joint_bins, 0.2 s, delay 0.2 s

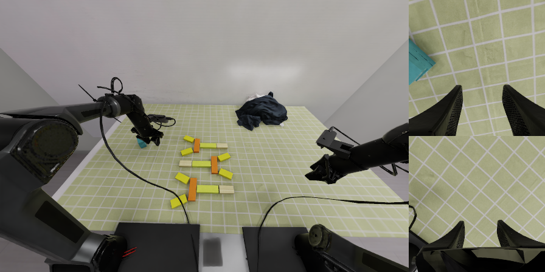R joints -34 72 -46 17 65 -81, 200 -368 116, 18 16 -97, 64 -77 -1, 45. L joints 0 108 -79 -5 62 13, 377 270 77, 5 -2 -100, -24 -97 1, 44. Camera 16 28 504, 68 -1 -73, -1 -100 1

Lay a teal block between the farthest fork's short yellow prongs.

128 128 128 128 128 128 117 133 131 125 129 127 115 115
